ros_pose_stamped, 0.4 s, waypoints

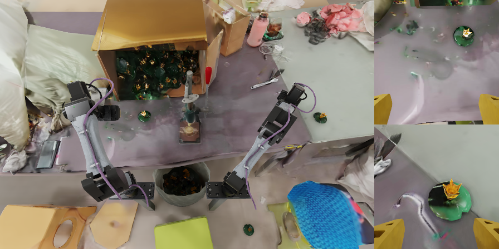R 508 -634 83, 69 -50 -52, -58 -81 1, 59. L 269 312 285, 52 0 -85, 1 -100 0, 75. Camera -192 -19 1002, 49 -2 -87, -1 -100 1
right_pose: {position: {x: 0.5085, y: -0.6337, z: 0.0826}, orientation: {x: 0.831, y: -0.263, z: 0.465, w: 0.153}}
right_gripper: {position: 0.0593}
left_pose: {position: {x: 0.2691, y: 0.3122, z: 0.2852}, orientation: {x: -0.963, y: -0.002, z: -0.270, w: 0.001}}
left_gripper: {position: 0.0754}

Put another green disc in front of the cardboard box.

right_pose: {position: {x: 0.5131, y: -0.6555, z: 0.0708}, orientation: {x: 0.833, y: -0.300, z: 0.438, w: 0.157}}
right_gripper: {position: 0.0607}
left_pose: {position: {x: 0.2691, y: 0.3122, z: 0.2855}, orientation: {x: -0.963, y: -0.002, z: -0.270, w: 0.002}}
left_gripper: {position: 0.0753}
